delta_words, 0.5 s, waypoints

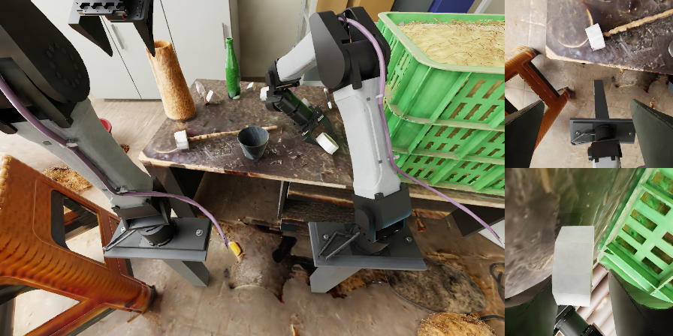R 224 422 470, 76 64 -11, 65 -74 19, 45. L -255 147 456, 0 89 46, 100 1 -3, 87. Camera 917, -2 76 65, 100 2 0

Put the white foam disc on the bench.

R left 37 up 17 away 8 tipaway 1 tipleft 1 open 1 L right 0 tipaway 0
